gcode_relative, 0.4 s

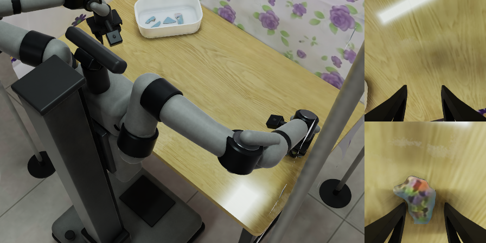R 411 -428 13, 1 0 -100, 98 19 1, 44. L 264 257 140, 0 0 -100, -93 37 0, 40. Base. Camera -360 -637 1260, 41 37 -84, 67 -74 0

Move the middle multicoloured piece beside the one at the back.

T1 G91 G1 X-0.7 Y-1.3 Z-1.0 A-0.2 B-0.1 C0.3 S29.1
T2 G91 G1 X0.0 Y0.0 Z0.0 A0.0 B0.0 C0.0 S40.7
